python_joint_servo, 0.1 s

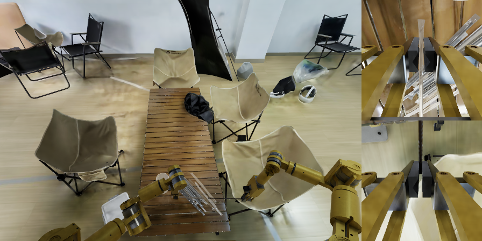R joints -10 39 3 -95 86 81 -28, 385 -345 95, -1 12 -99, 100 -6 -1, 4. L joints 30 109 -42 -57 -31 107 -154, 415 70 65, 7 -4 -100, 99 -8 7, 6. Camera -76 70 1252, 70 -2 -71, -1 -100 2
right.servo_j([-0.183, 0.674, 0.054, -1.650, 1.507, 1.417, -0.491])
right.gripper.move(0.004)
left.servo_j([0.526, 1.906, -0.726, -0.992, -0.545, 1.862, -2.693])
left.gripper.move(0.006)

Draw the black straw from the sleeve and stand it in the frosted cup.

right.servo_j([-0.198, 0.591, 0.090, -1.695, 1.498, 1.444, -0.513])
right.gripper.move(0.000)
left.servo_j([0.526, 1.902, -0.724, -0.990, -0.545, 1.863, -2.686])
left.gripper.move(0.000)
